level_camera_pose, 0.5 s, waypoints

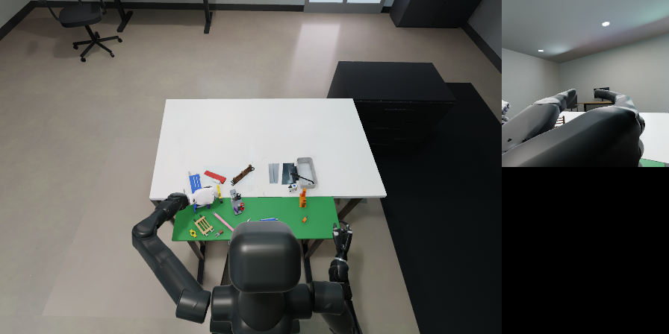R 400 1080 423, -45 -47 76, 84 6 53, 24, tips 2 91 166, 2 135 185, -10 96 122, -27 101 119, -48 106 117. L -211 1184 620, 3 74 68, 100 1 -5, 18, tips -4 105 163, -3 144 171, 7 110 114, 24 113 115, 42 111 114. Camera 1249, 1 83 56, 100 -1 0
R600770356455453576584506553024t500500500i500500500m500500500r500500500l500500500 L447796405503574568600501495018t500500500i500500500m500500500r500500500l500500500

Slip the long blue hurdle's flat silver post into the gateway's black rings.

R600770356456452576584506553028t500501500 L446794405503573568600501495025t500501500i500499500
